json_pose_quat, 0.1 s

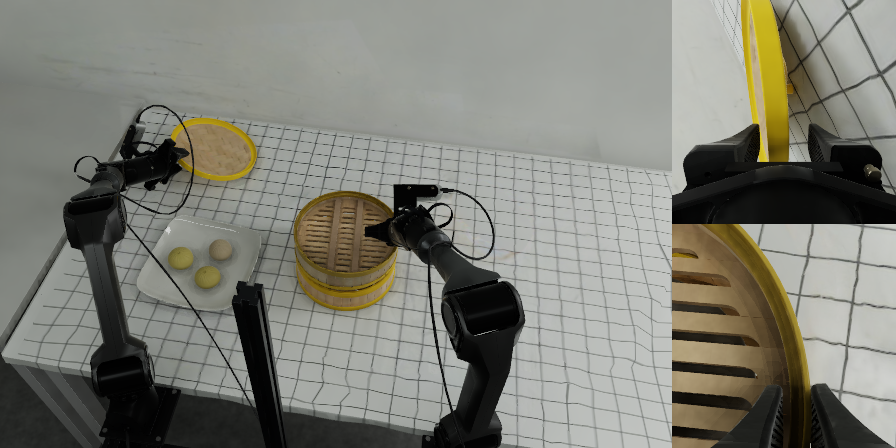R 398 -135 141, 57 13 -81, 20 -98 -2, 11. L 589 420 67, 81 -32 -48, -32 44 -84, 41. Camera -411 -153 1137, 63 11 -77, 18 -98 0
{"right": {"position": [0.398, -0.135, 0.141], "rotation": [0.039, -0.946, -0.092, -0.307], "gripper": 0.011}, "left": {"position": [0.589, 0.420, 0.067], "rotation": [0.343, -0.375, 0.776, -0.374], "gripper": 0.041}}

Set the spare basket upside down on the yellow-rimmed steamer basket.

{"right": {"position": [0.399, -0.135, 0.137], "rotation": [0.035, -0.947, -0.096, -0.304], "gripper": 0.001}, "left": {"position": [0.590, 0.419, 0.066], "rotation": [0.342, -0.377, 0.777, -0.370]}}
